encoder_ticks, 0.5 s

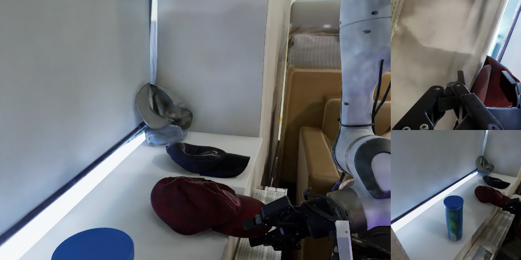R joints -46 38 4 -156 125 103 -118, 406 -78 9, 91 28 -31, 22 33 92, 48. Camera 313 509 420, 33 -89 -30, -94 -35 0
1524,2477,2097,277,3467,3224,701,48

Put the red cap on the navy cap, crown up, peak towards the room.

1542,2482,2098,281,3497,3239,698,48
